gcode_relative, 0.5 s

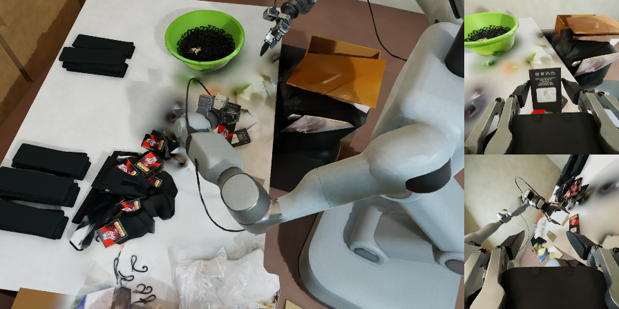R 506 -199 291, 0 97 -25, 51 -22 -83, 82. L 542 -12 139, 1 -77 -63, -99 -9 9, 63. Camera 151 695 1192, 24 -45 -86, -87 -49 1

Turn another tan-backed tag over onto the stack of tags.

T1 G91 G1 X-0.1 Y0.2 Z-0.1 A-0.1 B0.1 C0.0 S82.2
T2 G91 G1 X-0.7 Y6.3 Z-28.3 A14.8 B-7.5 C-12.3 S57.8
